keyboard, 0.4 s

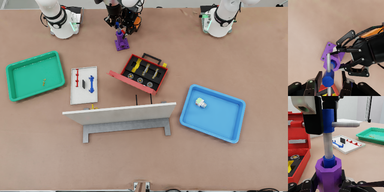R -162 953 738, -47 29 -83, -87 0 49, 45. L -160 852 736, 2 100 1, 77 -3 64, 42. Camera 1043, -1 94 33, 100 1 0

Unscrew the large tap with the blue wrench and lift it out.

R> x40 L> x42
